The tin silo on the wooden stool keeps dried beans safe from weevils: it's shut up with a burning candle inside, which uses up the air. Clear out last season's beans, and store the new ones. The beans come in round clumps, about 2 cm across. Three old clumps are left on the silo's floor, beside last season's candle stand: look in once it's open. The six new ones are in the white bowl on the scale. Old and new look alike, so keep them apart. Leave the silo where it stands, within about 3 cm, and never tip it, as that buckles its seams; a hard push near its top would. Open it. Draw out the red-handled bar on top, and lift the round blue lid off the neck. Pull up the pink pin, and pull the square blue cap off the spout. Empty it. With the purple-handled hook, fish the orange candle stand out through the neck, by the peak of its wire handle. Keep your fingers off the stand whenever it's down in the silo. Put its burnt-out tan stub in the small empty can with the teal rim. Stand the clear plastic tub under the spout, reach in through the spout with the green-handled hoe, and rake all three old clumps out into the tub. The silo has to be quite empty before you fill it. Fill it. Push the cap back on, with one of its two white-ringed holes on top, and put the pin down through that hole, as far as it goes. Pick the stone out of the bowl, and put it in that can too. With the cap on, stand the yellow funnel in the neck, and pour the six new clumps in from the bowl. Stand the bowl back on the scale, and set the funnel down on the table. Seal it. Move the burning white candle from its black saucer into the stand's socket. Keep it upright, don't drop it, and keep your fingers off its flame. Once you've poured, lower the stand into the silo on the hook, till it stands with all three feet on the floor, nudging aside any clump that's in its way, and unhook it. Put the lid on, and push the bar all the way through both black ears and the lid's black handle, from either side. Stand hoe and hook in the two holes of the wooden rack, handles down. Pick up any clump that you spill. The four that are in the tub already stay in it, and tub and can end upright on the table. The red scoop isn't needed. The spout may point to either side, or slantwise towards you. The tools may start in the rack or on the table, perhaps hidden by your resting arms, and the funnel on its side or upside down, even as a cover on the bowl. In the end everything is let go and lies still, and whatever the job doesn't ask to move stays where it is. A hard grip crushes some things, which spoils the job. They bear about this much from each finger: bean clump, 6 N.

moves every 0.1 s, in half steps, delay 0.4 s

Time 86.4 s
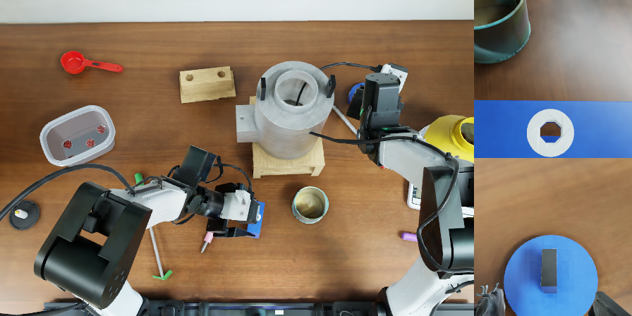C569 R579702369527562574594502465037 L511715297580558485482499402068

R489376465498496500500 L502500502500500500516
R479340469504488499500
R467332464502478498500
R457344455495468495500
R448358449491458491540
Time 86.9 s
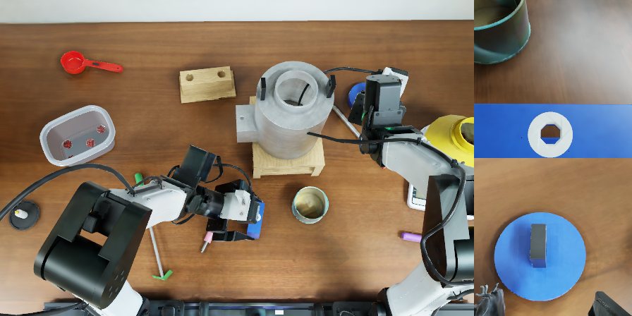C569 R579698362527569567594497465037 L511715297580558485482499402084

R444362447488452490540
R436366446488444488537 L478486505
R432368445488440488519 L457470510
R422374444486436486509 L446458518
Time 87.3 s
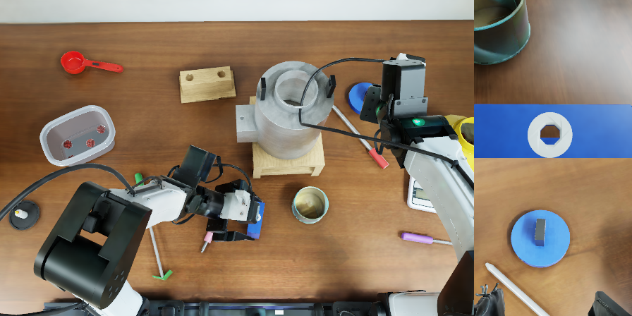C569 R575675351522574564597493476058 L511715297580558485482499402084

R414378445484432484500 L451444525515502494500
R395392460486430486500 L473454520519506493500
R384414476486428486500 L490470514519506493500
R375472518490442489500 L501484506514506496500
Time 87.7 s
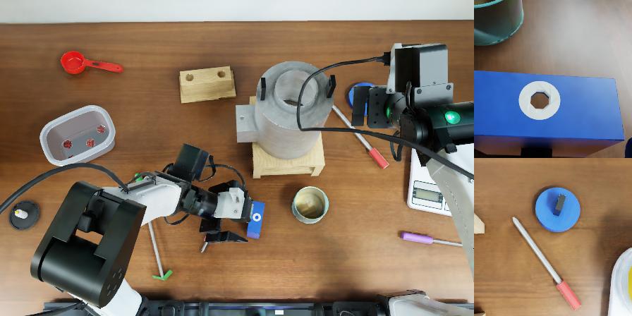C569 R567656339510581557599485504094 L504713296579559482485490402084

R374512550497458496500 L500486502508502497500
R400542565502480502500 L498486502506502497500
R425550567507494505500 L500488502506502497500
R459536540 L501488504506500497500
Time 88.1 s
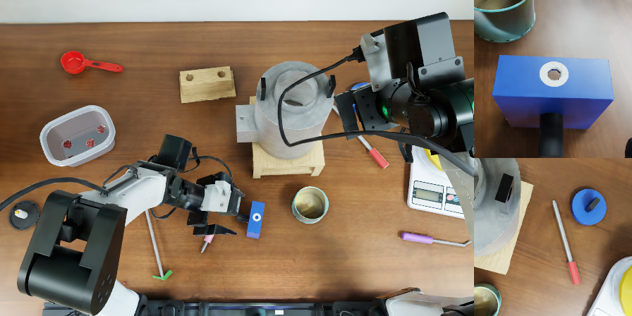C569 R552639333499585553592479534094 L501709299580558484483496401084

R484534512 L500488502
R495528505494502499500 L498488500
R495524505494502499500 L498488500
R495524505494502497500 L498488500
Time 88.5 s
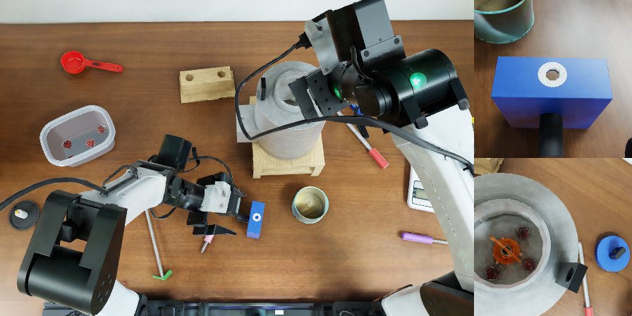C569 R536642344490581557587479545094 L501709299580558484482497402084

R495524505494502497500 L500488500
R495524505494502497500 L500488500
R494522503494502497500 L500492500
R496522503494502497500 L498494500
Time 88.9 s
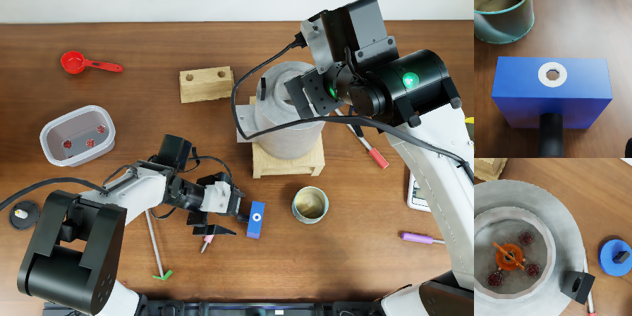C569 R535643344490582557587479545094 L501709299580558484483497402084

R496522503495500497500 L498494498
R496522503 L498494498
R496522503494500497500 L500494500
R496520503 L500494498
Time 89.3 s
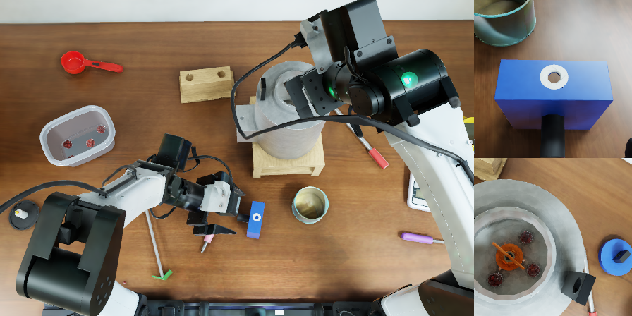C569 R535643344491582557587479545094 L501708299580558485483498402084

R496520503 L500494498
R496520503 L500494498
R496520503 L500494498
R496520503 L500494498
R496520503 L500494498
R496518503
R496514501
R498508498
R500504498
R500504498
R500504498
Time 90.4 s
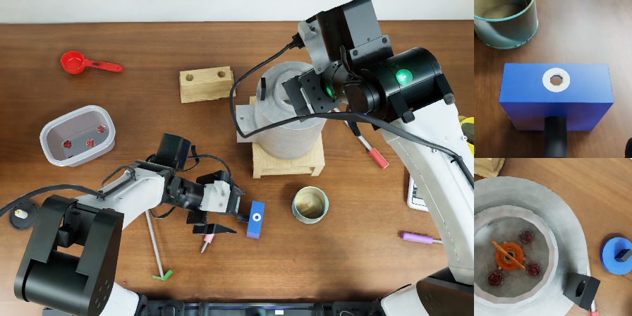C569 R535645344491583555587479545094 L501708300580558485483499402084

R500504498
R520502473490490485500
R543500448482478470500
R563504429481466462500
R577502427487458463500
R589516415487456465500
R598526405485456468500
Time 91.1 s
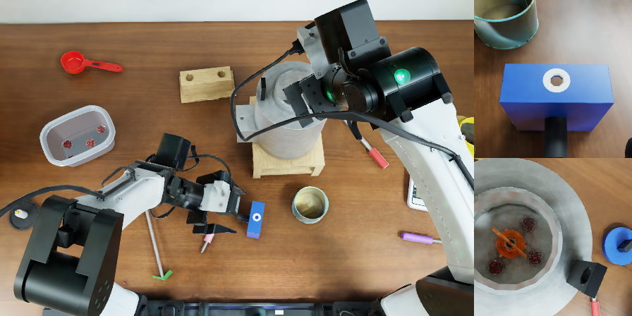C569 R538649338496589546584478550094 L501707300580558485483499402084

R596540406484456470460
R592554408480458473460
R589564413480460474468
R587568417481460476486
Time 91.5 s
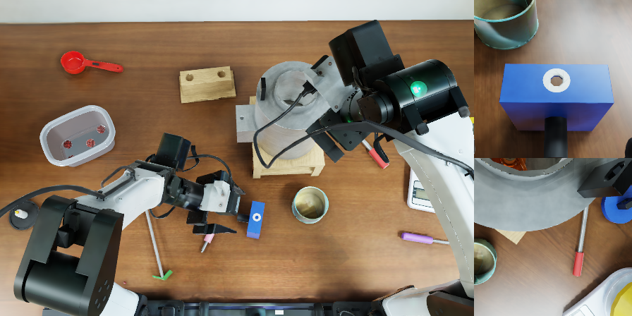C569 R549654325504594535568472568094 L501707300580558485483499402084

R584570424481460480493
R583574428481460480500
R579582432479460483500
R578586435479460483500
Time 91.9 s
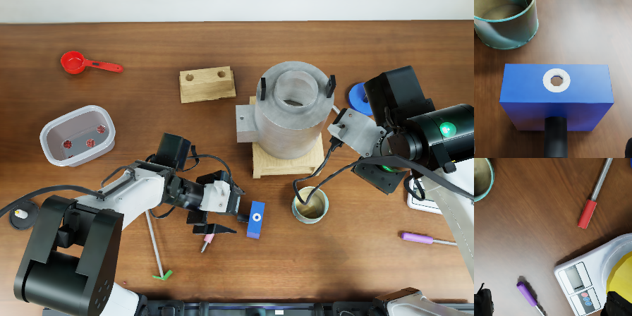C569 R564666309512597522551475582042 L501707300580558485483499402084

R577592441477462483500
R575598447477462483500
R571604458475464483500
R568608464473466484500
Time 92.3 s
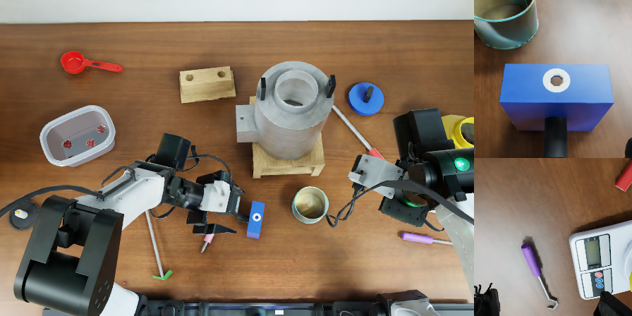C569 R577681298518598511536483592042 L501707299580558485483499402084

R553598476474470486500
R542588484474476487500
R527552490483484492500
R517522490489490495500
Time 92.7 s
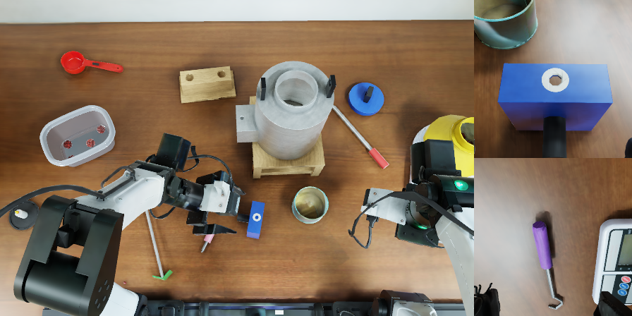C569 R588698292524597504523490597042 L501707299580558485483499402084

R511504492496494499500
R508502497
R508504497
R506502497
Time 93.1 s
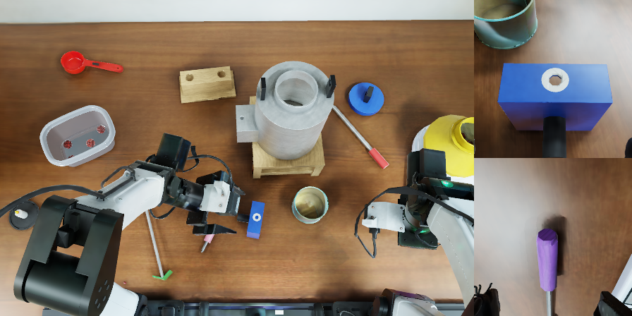C569 R593709290529596496513500599042 L501707299580558485483499402084

R506502497
R506502497
R506502497
R506502497
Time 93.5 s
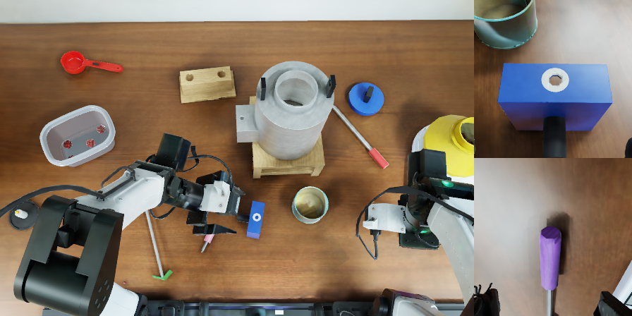C569 R593709290529596496512501599042 L501707299580558485483499402084

R506502497
R504502497
hold
hold
hold
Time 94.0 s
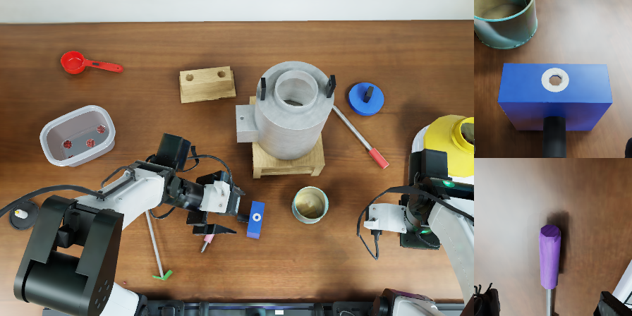C569 R594709290529596496512501599042 L501707299580558485483499402084

R506518499
R510534499502502500500
R511542492
R509538489496502501500
R507530493
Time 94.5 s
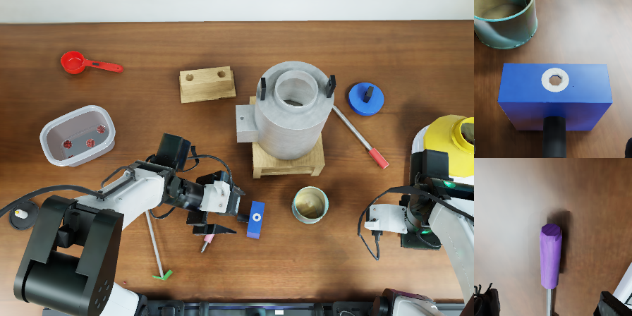C569 R594710290529596497512500599042 L501707299580558485483499402084

R505518495
R505516495
R504516497498502500500
R503518495
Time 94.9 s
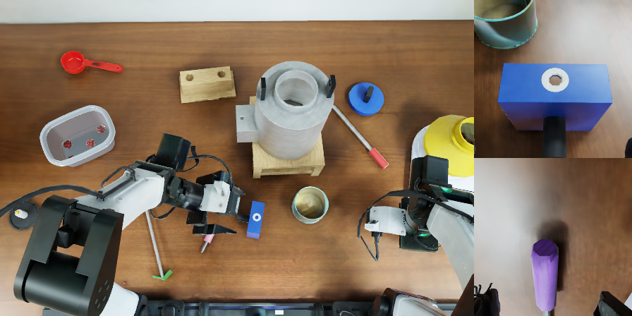C569 R596717290529596497514499599042 L501707299580558485483499402084

R503518495
R505518495
R503516495
R501510496
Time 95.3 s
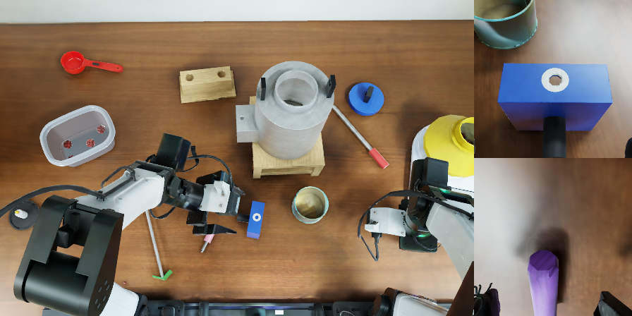C569 R597719290529596496514500599042 L501707299580558485483499402084

R499504496
hold
hold
R500502498498500502460 L504468516516494500500
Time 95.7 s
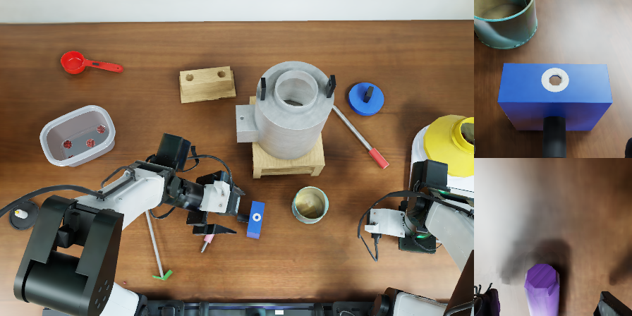C569 R597722290529596496514500599042 L501707299580558485483499402084

R500502498498500502460 L510434529532488500500
R500502498500500502482 L516400544549480501500
R500502500500500502486 L517392550553474503500
R498502500500500502486 L519396548551472505500
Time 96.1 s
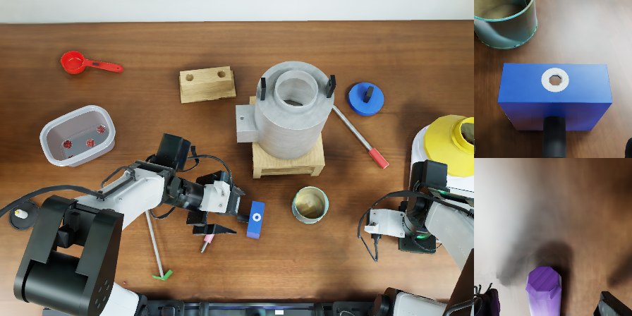C569 R597722290529596495514500599018 L501707299580558486483500401084

R498500500500500502486 L517402550549468505500
L516404554549466505500
L514400559549464505500
R498478500 L513392565549464503500
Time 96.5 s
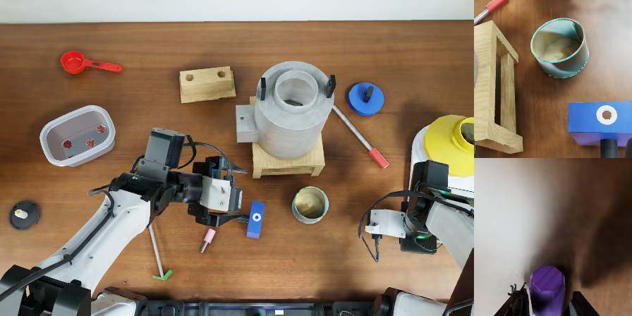C569 R598722289529596495514500599015 L504686308583554514493535407084

R498456500 L514376573551464503500
R495434511 L516362574549468501500
R497418537512502502490 L516360572544472500500
R476404558520504513490 L513374565534476499500
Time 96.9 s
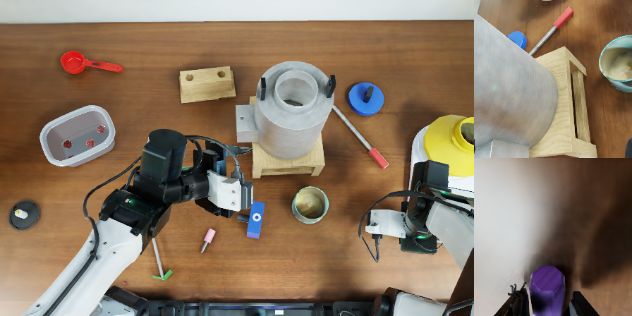C569 R598722289529596495514501599015 L507671314579547538504559419084

R453396569522506527490 L512392557524482501500
R435386582527508537490 L510434541514486502500
R423382587530510540490 L508464527508492503500
R415380585528510544490 L506482517506494503500
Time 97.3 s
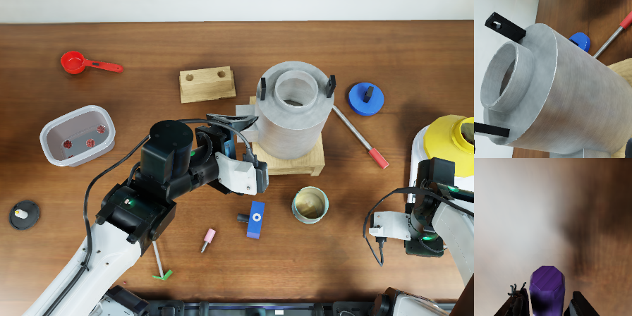C569 R597712287526596489515507599015 L510651323574536556513575436084

R412380579529512546490 L508484515506496501500
R410380577527514547490 L508480515506496501500
R407382574523514547490 L508482515506496501500
R407382572521514550490 L508480515506496501500
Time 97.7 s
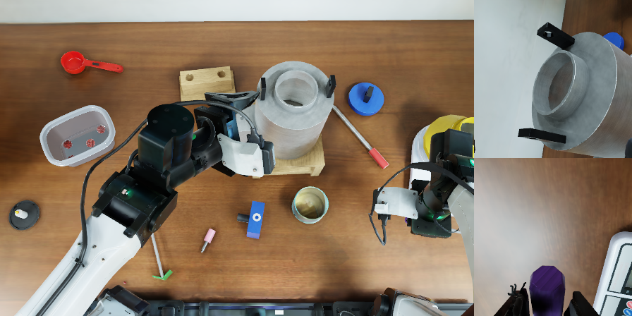C569 R588694296510599497517502598015 L510646326572534560515577438084

R406380568521514550490 L508480515506496501500
R404378566521512550490 L508480515506496501500
R404374564519512550490 L508480513506496501500
R404374562517514552490 L508480513506496501500
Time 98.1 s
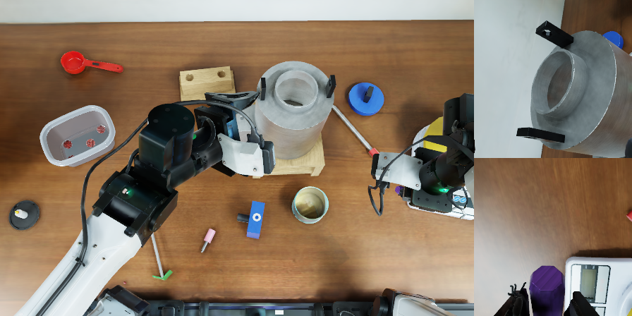C569 R577677307490599507523495597015 L510646326572534560515577438084

R404374562517514552490 L506484511506496501500
R401372558517514552490 L505486509
R401370554516514554490 L507486509
R400370552514514555490 L507486507
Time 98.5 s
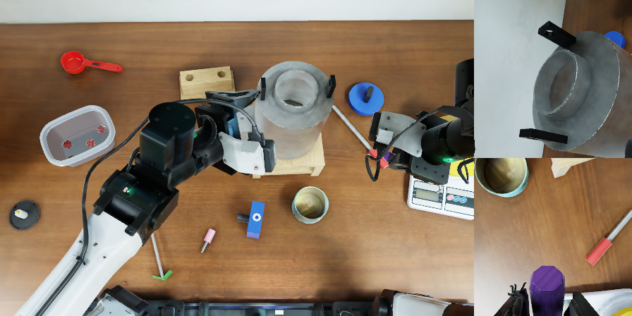C569 R566659317471594518530491595015 L510645327572534561515578439084

R402372550512512557490 L507486507
R400374548510512559490 L507486507
R400372548512512559490 L507486507
R398374551511512563490 L505486507
